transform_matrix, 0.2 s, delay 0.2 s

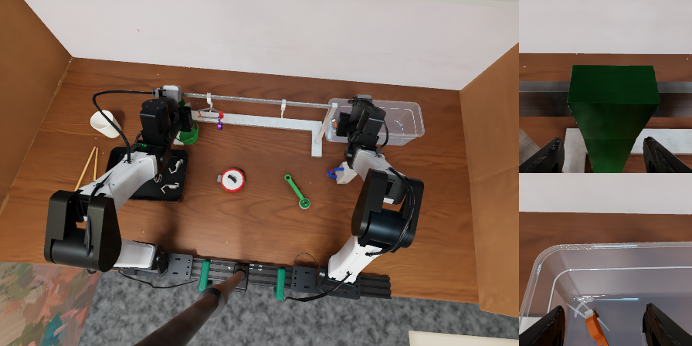R 526 -300 124, 87 3 -50, 4 -100 1, 46. L 461 233 187, 90 1 -43, 1 -100 1, 46. Camera 17 -44 871, 34 2 -94, 10 -100 1
right matrix: 0.499 0.036 0.866 0.526 0.025 -0.999 0.028 -0.300 0.866 0.008 -0.500 0.124; gripper: 0.046
left matrix: 0.426 0.011 0.905 0.461 0.011 -1.000 0.007 0.233 0.905 0.007 -0.426 0.187; gripper: 0.046

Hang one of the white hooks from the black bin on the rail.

right matrix: 0.529 0.035 0.848 0.514 -0.001 -0.999 0.042 -0.293 0.848 -0.024 -0.529 0.130; gripper: 0.045
left matrix: 0.418 0.000 0.908 0.427 0.007 -1.000 -0.003 0.229 0.908 0.008 -0.418 0.202
